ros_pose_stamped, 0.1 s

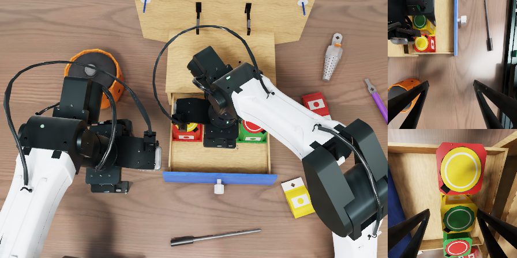R 338 3 64, 9 13 -99, 100 -2 9, 82. L 227 173 168, 14 -32 -94, -99 1 -15, 82. Camera 11 34 915, 35 2 -94, 1 -100 -2
right_pose: {position: {x: 0.3385, y: 0.0033, z: 0.0641}, orientation: {x: -0.710, y: -0.700, z: -0.079, w: 0.012}}
right_gripper: {position: 0.0823}
left_pose: {position: {x: 0.2267, y: 0.1729, z: 0.1676}, orientation: {x: 0.683, y: -0.710, z: 0.163, w: 0.061}}
left_gripper: {position: 0.0816}

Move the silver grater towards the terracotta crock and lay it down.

right_pose: {position: {x: 0.3415, y: 0.0024, z: 0.0659}, orientation: {x: -0.710, y: -0.700, z: -0.076, w: 0.008}}
right_gripper: {position: 0.0819}
left_pose: {position: {x: 0.2268, y: 0.1728, z: 0.1674}, orientation: {x: 0.682, y: -0.710, z: 0.162, w: 0.061}}
left_gripper: {position: 0.0819}
